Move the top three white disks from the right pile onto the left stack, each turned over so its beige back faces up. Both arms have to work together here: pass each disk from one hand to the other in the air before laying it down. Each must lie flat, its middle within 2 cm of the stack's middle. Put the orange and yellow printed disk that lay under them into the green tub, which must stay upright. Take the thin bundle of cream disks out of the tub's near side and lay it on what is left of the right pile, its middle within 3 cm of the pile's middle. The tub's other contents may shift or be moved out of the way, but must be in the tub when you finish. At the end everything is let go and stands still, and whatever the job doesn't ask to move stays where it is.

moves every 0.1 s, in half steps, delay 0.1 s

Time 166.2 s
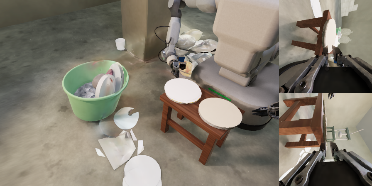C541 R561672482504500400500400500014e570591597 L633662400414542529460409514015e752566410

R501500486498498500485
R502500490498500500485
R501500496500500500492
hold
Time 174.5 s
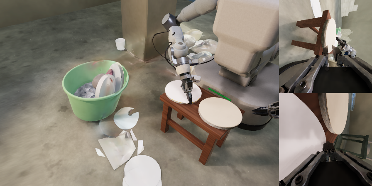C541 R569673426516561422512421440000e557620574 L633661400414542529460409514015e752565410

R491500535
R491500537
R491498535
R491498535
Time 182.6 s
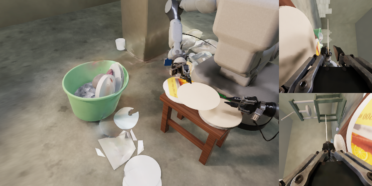C541 R568651441513500401500600500002e564601591 L600650409405500532500400500023e742596398

L471500509500500500494
L462498511500502500494
L467496510500502502493
L474496506
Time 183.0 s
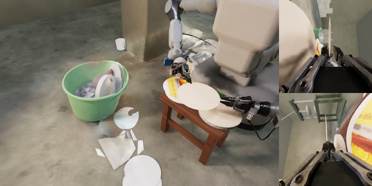C541 R568651441513500401500600500002e564601591 L595651411405501532499400500018e740600399

L484500504500500500483e490506489
L491498504500500500484e493496486
L498498501500500500492
hold
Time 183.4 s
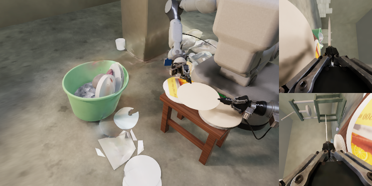C541 R568651441513500401500600500002e564601591 L592651412405500532500400500002e739602399

R500500500500500500514
R500500500500500500514
R500500500500500500511
hold
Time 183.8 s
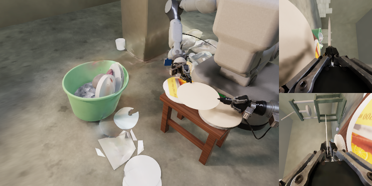C541 R568651440513500401500600500013e564600591 L592651412405500532500400500002e739602398

hold
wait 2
R498500516 L516500496
R496500532 L533500490
R495512536506496526500 L563512481497500495499
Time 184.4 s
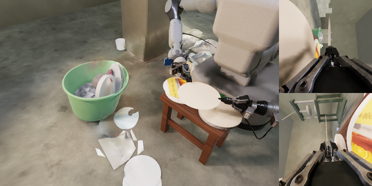C541 R568650442513500401500600500014e563598591 L594650412405500532500400500002e739599397

R497520530512492552500 L585524474496500491499
R498522526513486573500 L596536472497500489499
R500526525513482588500 L595540474495500486499
R500526525509480597500e461434490 L575546480497500489499
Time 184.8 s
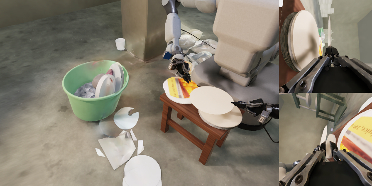C541 R568655449517513402459591505014e556587591 L610654407405505532495400502002e742586393

R502524525506478598500e462436486 L555544485498500493499e506490508
R499524529502476598500 L536540486
R500520531499474595500 L525534492499500496499
R501518537494476589500 L510520494495500480514
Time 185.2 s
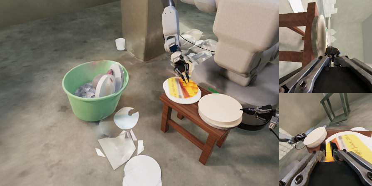C541 R568660454517530406408540496014e547574588 L620662405406510532491400504002e743580392

R502516542491476584500 L502508499490500467508
R504518550489478576500 L498494508485502459510e527428532
R499516553486480571500 L498490508485502453500e551456583
R498514559485482566500 L507482498486500466505
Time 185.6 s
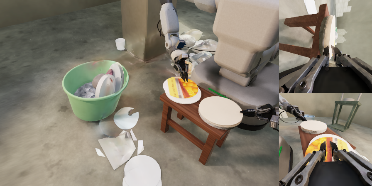C541 R568662462514531406405478479014e540565581 L622667404412537530464407511011e744571394

R495512563483484566500e487490486 L510476494488502481500
R494512565481484567500 L538486487497500495500
R494512566482486565500 L552480480500500506500
R490510565479490567500 L553488476502498509500
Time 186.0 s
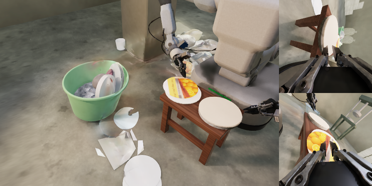C541 R567663474513523404431432475014e538564580 L626663404417548529455412515015e751566406

R492510564479490567500 L538486479503498511500
R491512560480496563500 L521492489502500507500
R490514555481502561500 L510502492
R493520544485510552500
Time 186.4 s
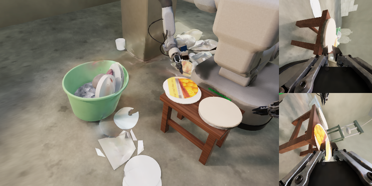C541 R566664485509512401473405486014e544569585 L632660401414542529460409513015e752565411

R491526535489516545500
R495526521495526528500
R495528513499534514500
R500516506501522504500
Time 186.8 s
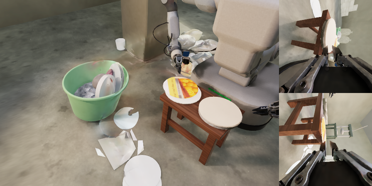C541 R564669491492506400499400494014e554577592 L633661401414542529460409513015e752565411

R501506502500508498500
Re507498504
hold
hold
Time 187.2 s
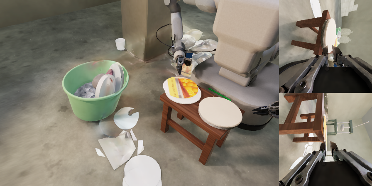C541 R565670491486507401499400493014e560580595 L633660400414542529460409514015e752565411

hold
hold
R499506496495500503500
R498514491489498503500
R493516480489500501500
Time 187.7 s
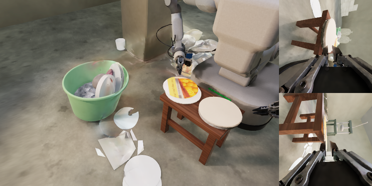C541 R565671491487504401499400496014e562582595 L633660400414542529460409514015e752565411

R489512470493502502500
R493504471
R495502478
R498500485500500500486
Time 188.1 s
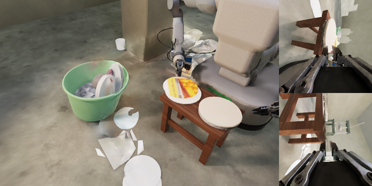C541 R564673486486500401500400500014e567589596 L633660400414542529460409514015e752565411

R500498490498500500486
R501498496498500500492
hold
hold
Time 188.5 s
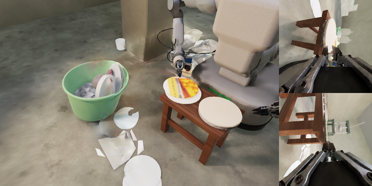C541 R564673485486500401500400500002e567590596 L633660400414542529460409514015e752565411

hold
R500484500
R500468498
R486446499497490505499
R474434498492480508499
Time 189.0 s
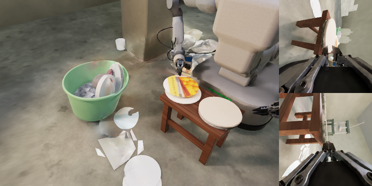C541 R564669485487499401501400501002e564586596 L633660400414542529460409514015e752565411

R449434498492480508499
R438438499493484504499
R420450498498494500499
R405462501501502496499
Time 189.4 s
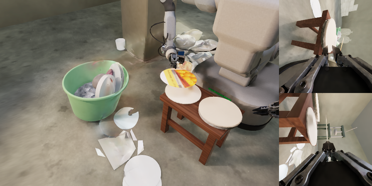C541 R553656484498493400504400507002e551575590 L633660400414542529460409514015e752565411

R396474503503510495499e436446451
R385482506508516494499
R380490511511522490499e436444434
R377496514513526491499
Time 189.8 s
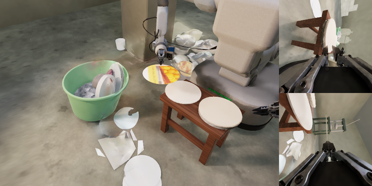C541 R529650485487496401499400504002e539564580 L633660400414542529460409514015e752565411

R376502518515532491499
R372498524515534491499
R372494526516534492499
R369494529520536495499e498440477
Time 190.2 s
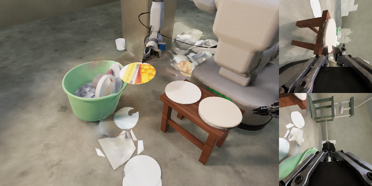C541 R502650490463508407492400495002e530554569 L633660400414542529460409514015e752565411

R372490532522536495499e506436483
R374484534520538493499
R378480533521536491499
R384480535521536489499
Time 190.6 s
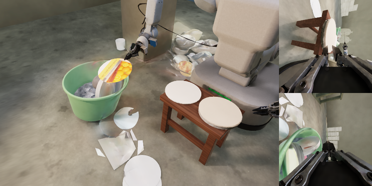C541 R474649498440524424483403483002e530541563 L633660400414542529460409514015e752565411

R392478535519536488499
R399476532516534485499
R412476530512530484499
R418470525512528486499
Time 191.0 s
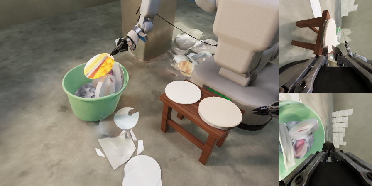C541 R453646507426541446467409476002e531528555 L633660400414542529460409514015e752565411

R435474521509524488499
R447474514504520491499e514474493
R470486505501510494499e510488502
R486488497
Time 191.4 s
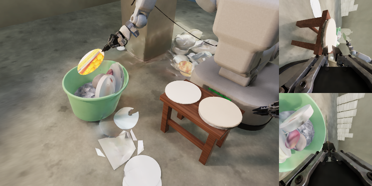C541 R441643512422550462455413478002e533521551 L633660400414542529460409514015e752565411

R497496495
R499498496
hold
hold
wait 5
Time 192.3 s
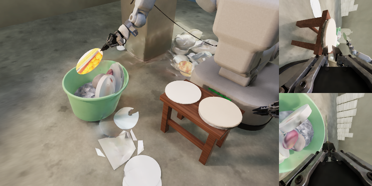C541 R440642512422550461455413478002e533521551 L633660400414542529460409514015e752565411

R496518499503500495499
R490536498507500489499
R479570493511500480499
R474600489513500472499
R470610488513500472499
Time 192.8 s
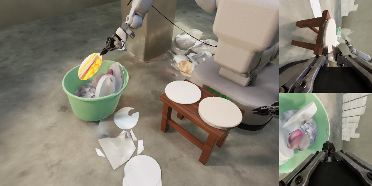C541 R438652511429561465446421473002e530525548 L633660400414542529460409514015e752565411

R470610488513500474499
R476602490509500482499e460576486
R479596493507500487499e468578490
R487580501504502491499
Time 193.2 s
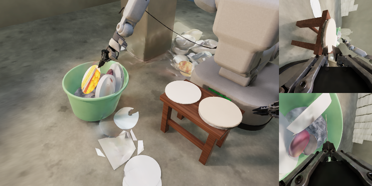C541 R433673508440574470434433467002e522538543 L633660400414542529460409514015e752565411

R492560500
R499538504500500498514
R503522505500500498508
R507504506500500500518
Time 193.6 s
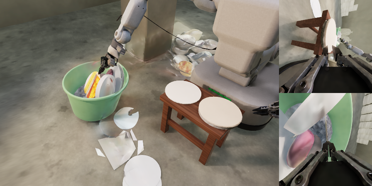C541 R432684508442576472431436466006e518546541 L633660400414542529460409514015e752565411

R513496507500500500513
R525480515500500498510
R532466522
R538458536500498490500
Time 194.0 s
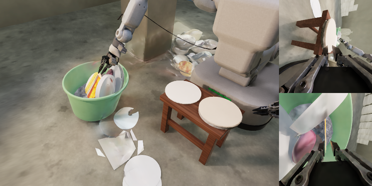C541 R435681509443577472431436466021e520543543 L633660400414542529460409514015e752565411

R546458547501496482500e536450546
R545456561501496478500e540450547
R550456564500496475500
R553456569498496475500
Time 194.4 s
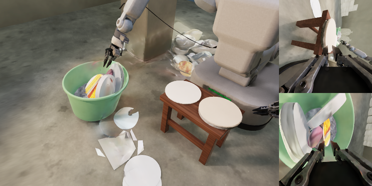C541 R444673518455584471424447463021e526534550 L633660400414542529460409514015e752565411

R554458573499496473500
R548460572500496475500
R544462571499496479500
R540470562498496483500e528488536
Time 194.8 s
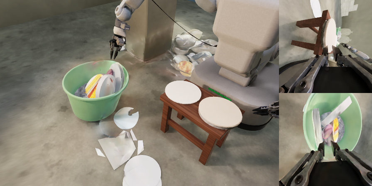C541 R456666531473591468417462460021e532527555 L633660400414542529460409514015e752565411

R535476556500496485500e527496542
R521486530498498491500
R508496516
R506502508
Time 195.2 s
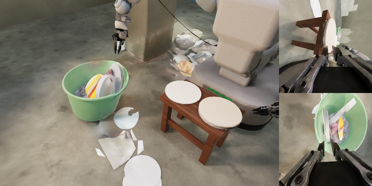C541 R462661539482593467415469458021e536525560 L633660400414542529460409514015e752565411

R505502505e508508518
R504502501e506508518
hold
hold
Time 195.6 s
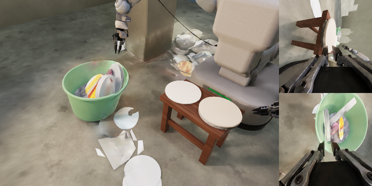C541 R462661540482593467415469458021e537526562 L633660400414542529460409514015e752565411

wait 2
R498516500
R496528501
R489552501500498498500
R484568500e488574538
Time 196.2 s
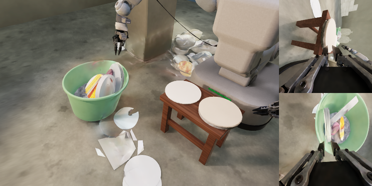C541 R462665540483593467415469458021e536529563 L633660400414542529460409514015e752565411

R486564499e494572542
R486546490
R486530488
R492528492
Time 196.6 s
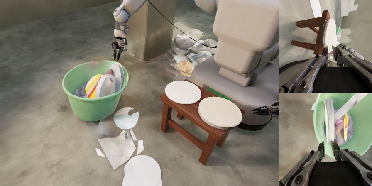C541 R460677539483593467415469457021e534541569 L633660400414542529460409514015e752565411

R497522495
R497516497e503522513
R499510498500498500478e505518514
R497506497500500502478
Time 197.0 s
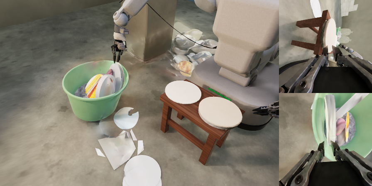C541 R459681538483593467415470457017e533546570 L633660400414542529460409514015e752565411

R499502498500500500487
hold
hold
hold
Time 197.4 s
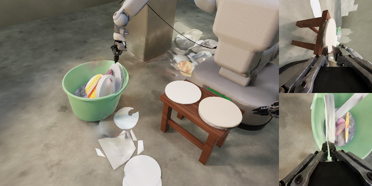C541 R458681538483593467415469457005e534547571 L633660400414542529460409514015e752565411

hold
R504494501
R506486501
R513464507
R516446510
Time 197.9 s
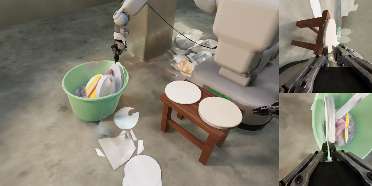C541 R459679538483593466415469457005e534544571 L633660400414542529460409514015e752565411

R523422514503500503496
R528406513505502503496
R537390509509504504496
R540384506511504507496e568386474
